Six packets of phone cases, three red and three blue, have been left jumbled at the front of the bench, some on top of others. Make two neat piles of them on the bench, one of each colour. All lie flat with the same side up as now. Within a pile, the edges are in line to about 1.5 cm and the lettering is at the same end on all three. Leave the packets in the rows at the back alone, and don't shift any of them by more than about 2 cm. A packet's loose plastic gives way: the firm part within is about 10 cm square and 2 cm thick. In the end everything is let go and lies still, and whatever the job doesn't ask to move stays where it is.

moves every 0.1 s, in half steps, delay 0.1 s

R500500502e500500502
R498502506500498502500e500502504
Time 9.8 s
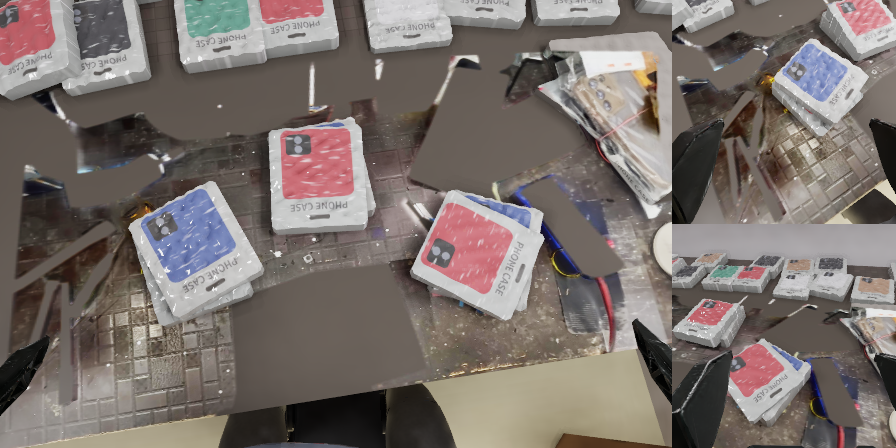C573 R567617270461525589592505539082e569635211 L427617268530560574594494466082e423617204

R495502512502494506500e501504510
R493504520501490508500e501506516
R488506527503486510500e503508522
R484510533503484512500e502510528
R479510539503482514500e502510534
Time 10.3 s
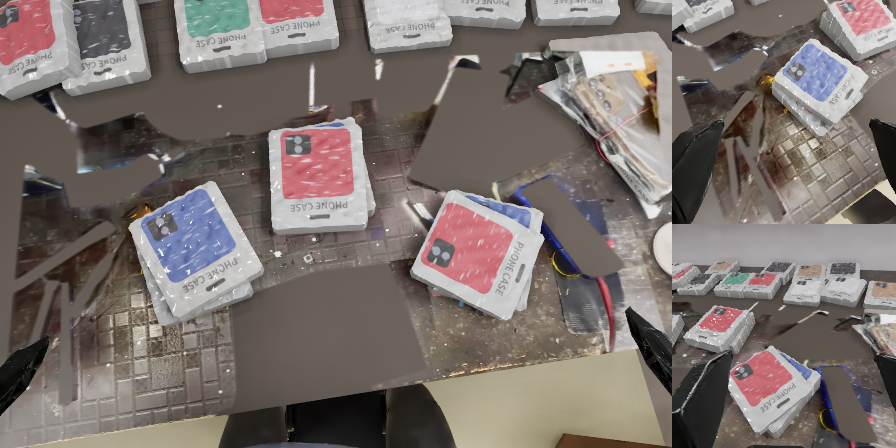C573 R566618274454521586589510545082e570636214 L427617268530560574594494466082e423617204

R473514544501478516500e501510540
R467516550499476516500e501508544
R458518555499472514500e501508548
R452520559497470514500e499506552
R442522560497468512500e496504556
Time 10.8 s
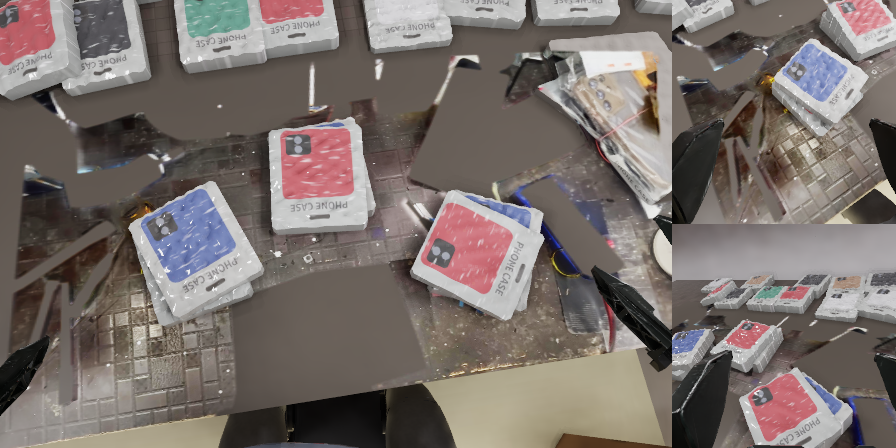C573 R559620284437513577577520560082e569638223 L427617268530560574594494466082e423617204

R434522562495466508500e494500558
R426524561496464504500e494498562
R418526559494464502500e492494564
R412528554492464495500e490490561
R407530548493464491500e488486563
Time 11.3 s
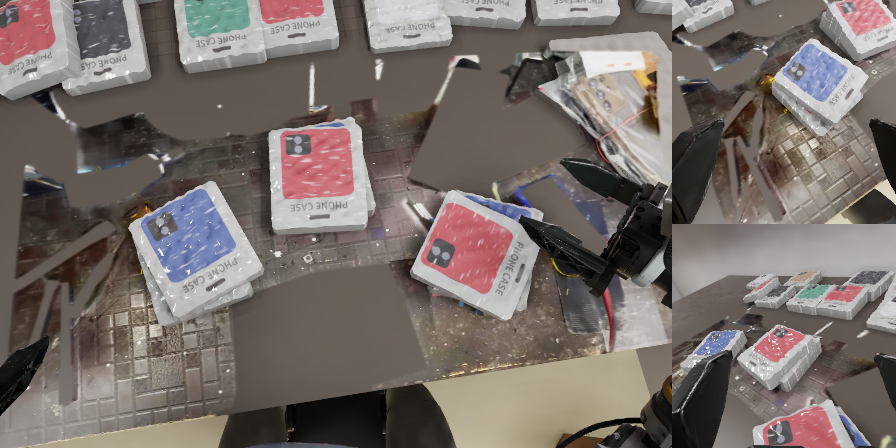C573 R544625298419511557558527577082e568638237 L427617268530560574594494466082e423617204

R405534544493464487500e486482563
R405536538493464484500e484478561
R408538532495464478500e482474561
R412540524496466474500e482472559
R420542521498468470500e480470555
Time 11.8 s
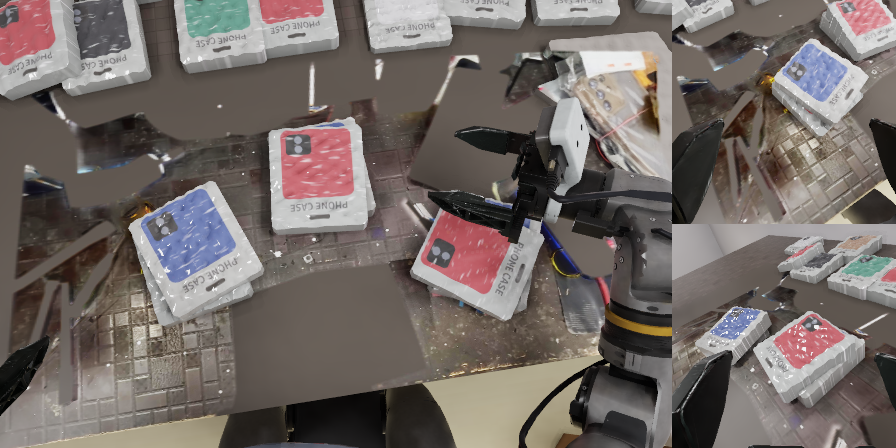C573 R524633306408524532538527588082e564634251 L427617268530560574594494466082e423617204

R431544517500472466500e481466551
R443544514502474464500e479464547
R453542513505476462500e479464543
R467538514507478462500e479462541
R477536515509480460500e480462537
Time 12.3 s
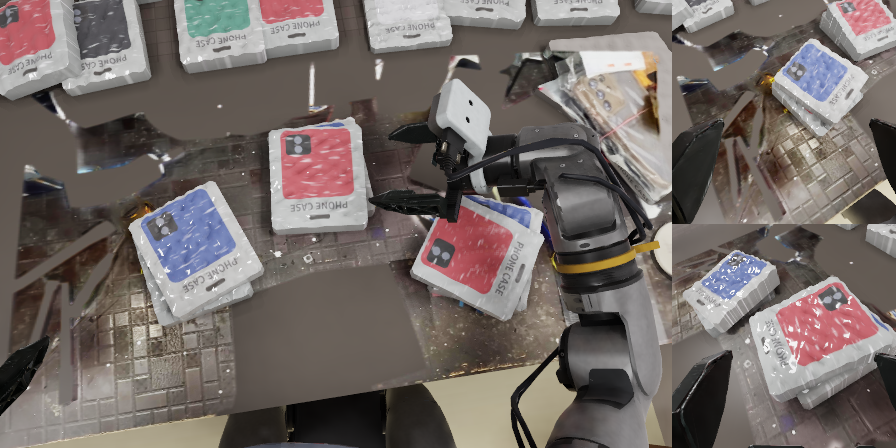C573 R511644309413548513526521594082e560627261 L427617268530560574594494466082e423617204

R487532517509484462500e480462531
R497526520511486463500e482462529
R503520520512488467500e482464525
R509514521512490469500e485468521
R511506523512492473500e487470517
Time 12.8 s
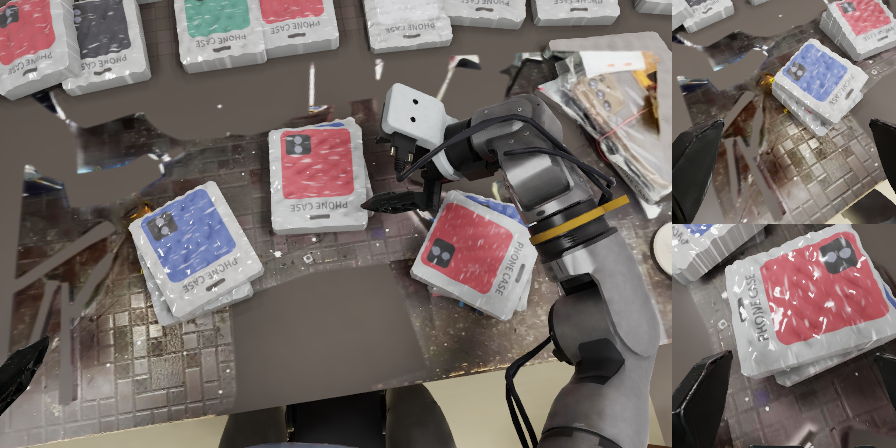C573 R510653312429570506519511598082e556620267 L427617268530560574594494466082e423617204

R513498523512492477500e487472515
R511494521511494481500e489476511
R505490516511494487500e491482509
R499486514509496493500e494486506
R495482512508498499500e496488506
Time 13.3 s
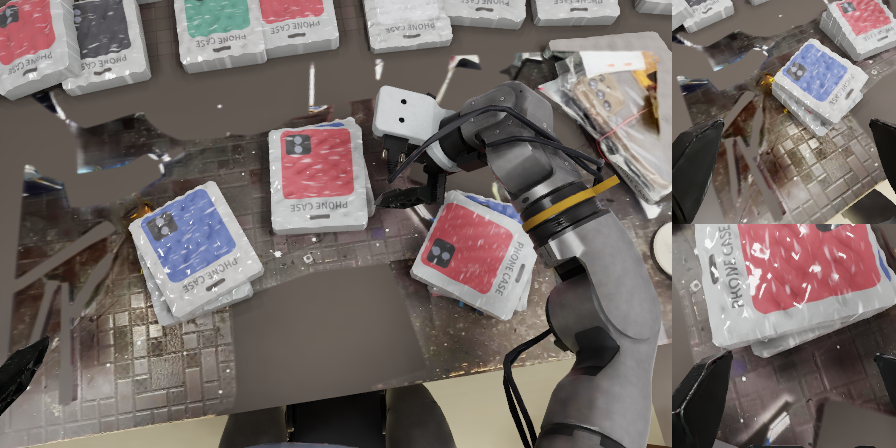C573 R514657314442581506516504599082e554616269 L427617268530560574594494466082e423617204

R491478511506498500500
R489476509508498503500
R489476509508498505500
R487476509506498504500
R491480507504498504500
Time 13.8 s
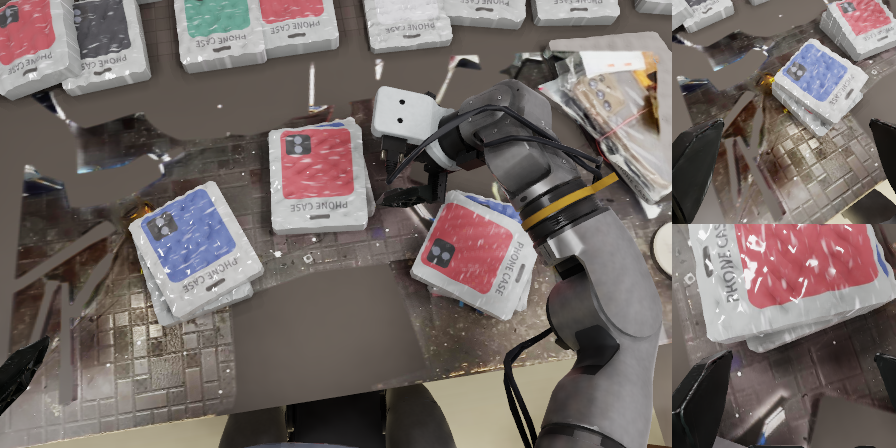C573 R514656315443582507516502599082e554615270 L427617268530560574594494466082e423617204

R494484506
R494492502
R496494502
R498496502
hold
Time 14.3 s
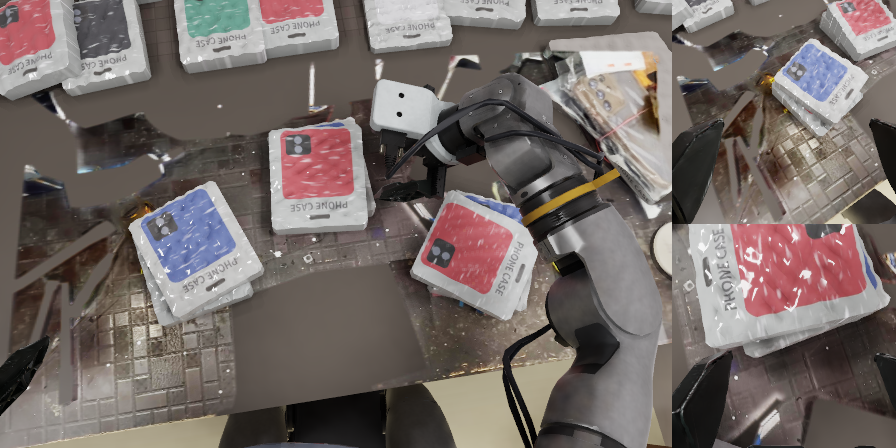C573 R514655316443581508515501599082e554615270 L427617268530560574594494466082e423617204

hold
Le500500500
L500500504500500498500e500502502
L502502506502502494500e500506504
L501502510505504492500e499510508
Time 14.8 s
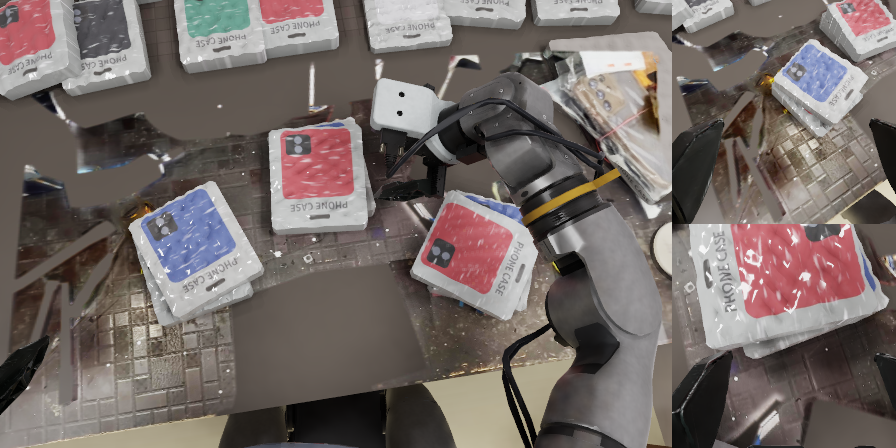C573 R513655316442581508515501599082e553615270 L427617268531560574594493466082e423618204

L503502514505506490500e499514510
L501504520505506488500e497514514
L502508524505506484500e499518516
L504510526507508482500e499522520
L504510530507508482500e499524522
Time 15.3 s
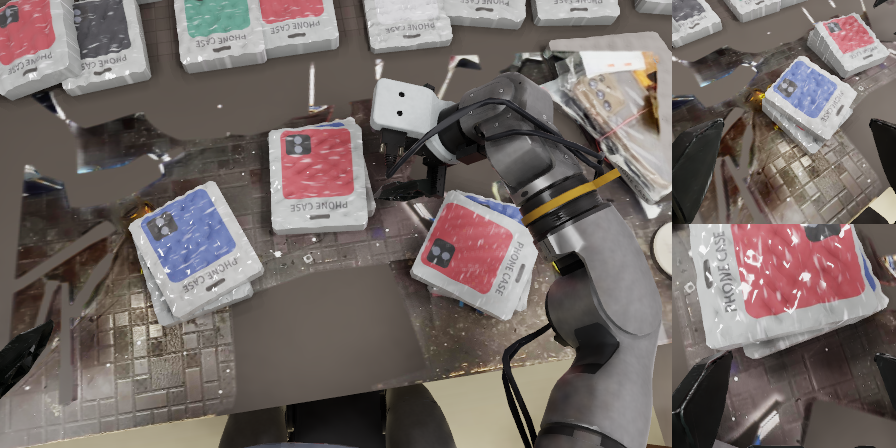C573 R513655316442581508515501599082e553615270 L428618272540553575591485461082e422621207

L506512532505510482500e498522526
L512516537505512480500e498522530
L515518539505514480500e500524534
L519520543505516480500e501524538
L523522546503518482500e501522542
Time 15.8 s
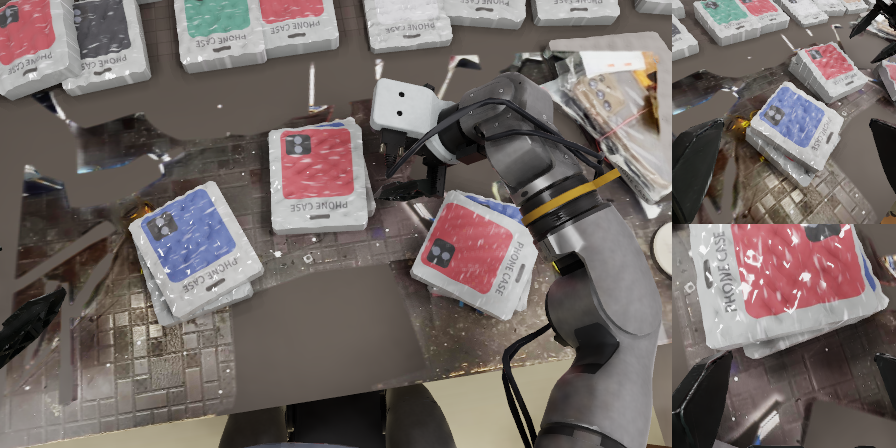C573 R513655316442581508515501599082e553615270 L430622282555539574583472452082e422627215

L531526548503520484500e503522544
L537528551503522486500e503520546
L543530551501524488500e505518550
L549530549501526490500e507514553
L557530550501528492500e508512555
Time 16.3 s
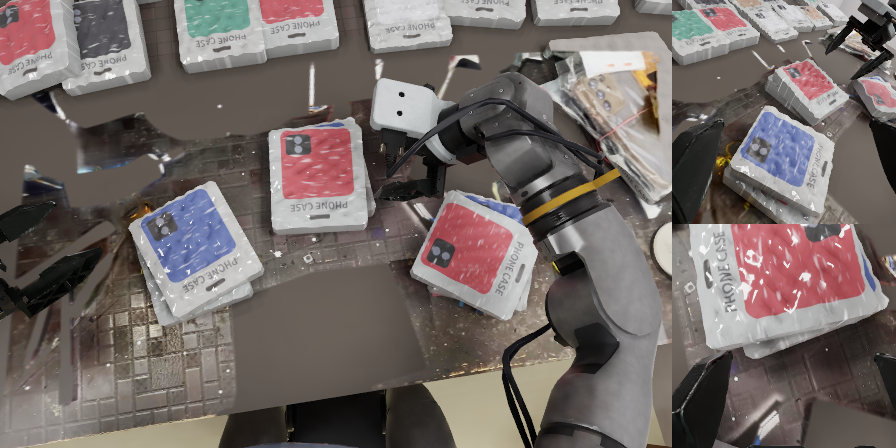C573 R513655316442581508515501599082e553615270 L436627293569530566572464440082e423631224

L563532548500528496500e510508557
L567530545500530500500e512504559
L571532541502532506500e514500559
L574530537501534510500e514496559
L576532533501534512500e516492559
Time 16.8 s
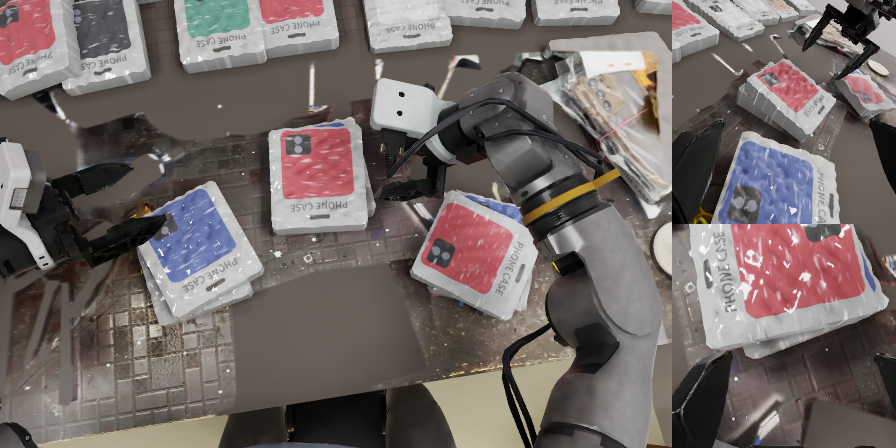C573 R513655316442581508515501599082e553615270 L452635306583528547555463425082e426632239

L574532527503534516500e518488557
L571532523505534520500e518484555
L567530518505534522500e520480553
L561528516506532526500e521476551
L553528512506532528500e521474547
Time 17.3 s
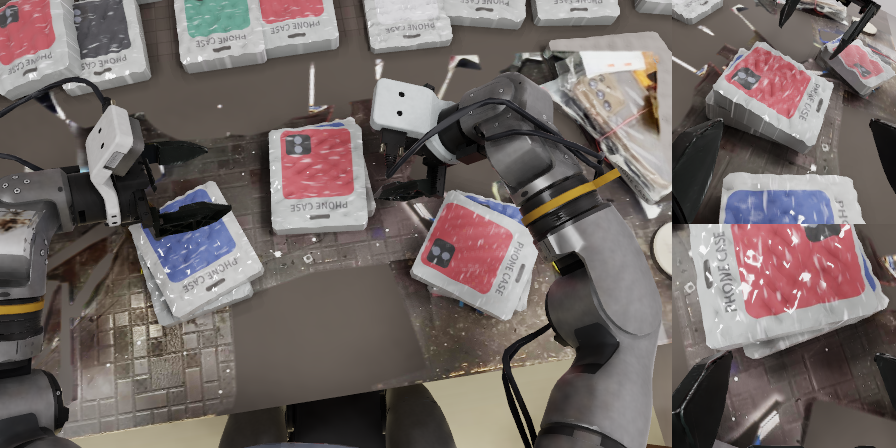C573 R513655316442581508515501599082e553615270 L468642312587541527540470414082e430629251

L546526509508532531500e521472545
L538524509510530531500e521470542
L530522508510528533500e520468537
L523520510510528533500e520466535
L515516509510526533500e520466533
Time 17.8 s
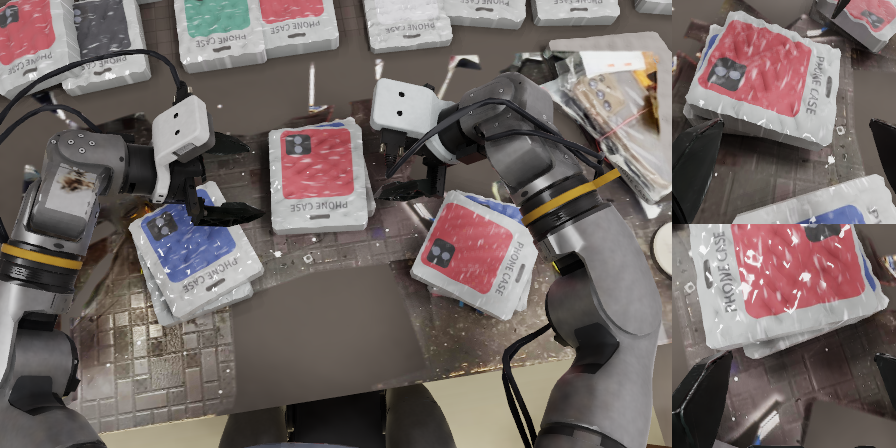C573 R513655316442581508515501599082e553615270 L476647315581558512528480406082e434624259

L507512511512522531500e518468527
L501508510512520531500e516470523
L499504510512520529500e517470521
L497500512510518527500e517472519
L495496512511516523500e515474517
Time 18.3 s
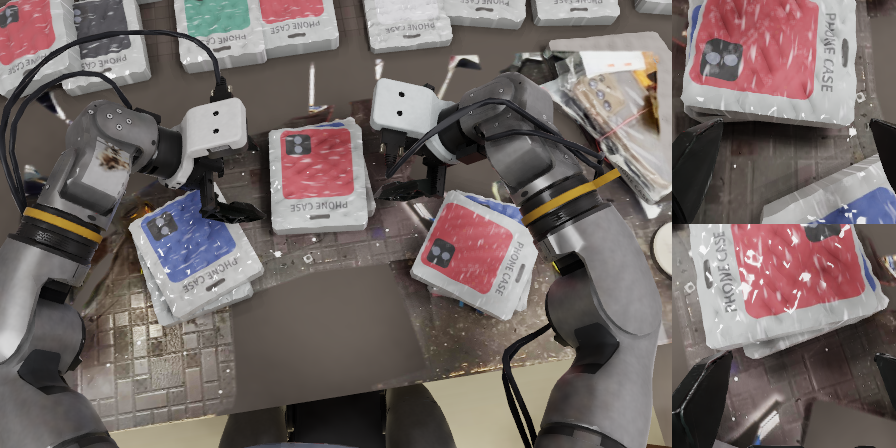C573 R513655316442581508515501599082e553615270 L477651317566575505518490402082e438618265

L495492512511512519500e511476513
L495490512509510515500e509478511
L497486512509508513500e507482509
L499484510508506507500e506486506
L505482508508506503500e504490504
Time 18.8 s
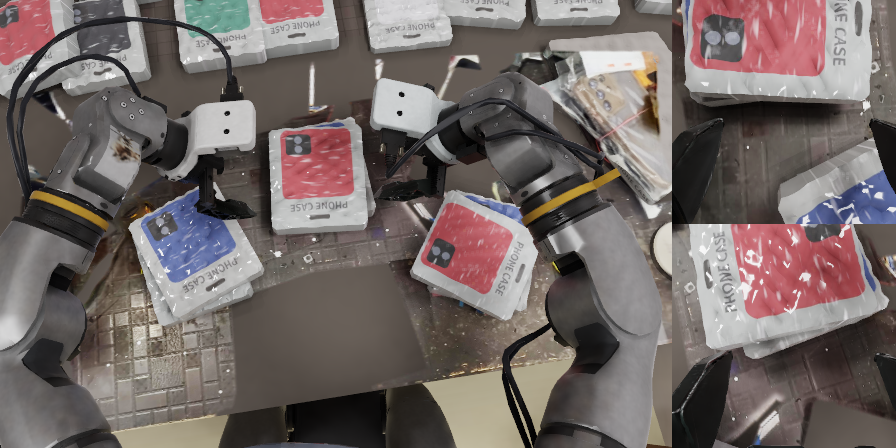C573 R513655316442581508515501599082e553615270 L475652318555583503513495401082e440615267

L509482509506504500500
L509480509506504498500
L509480509506504498500
L509478509506504498500
L508484505
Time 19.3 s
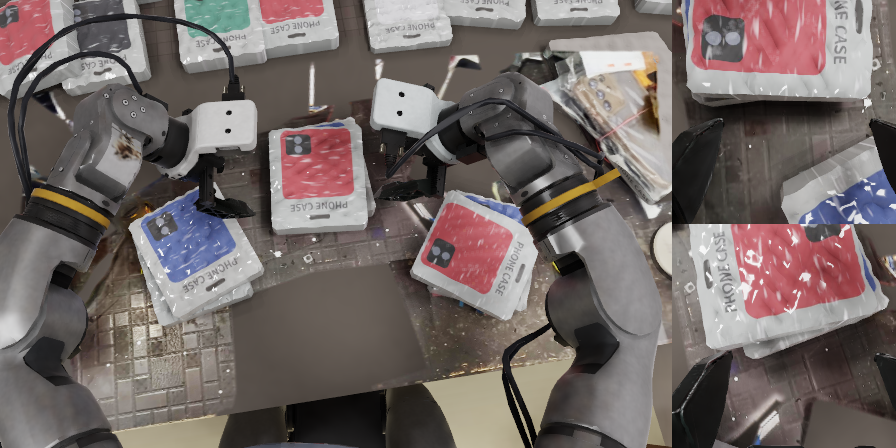C573 R513655316442581508515501599082e553615270 L476652318555584503511496401082e440614267

L504490502
L502494502
L502496502
hold
hold
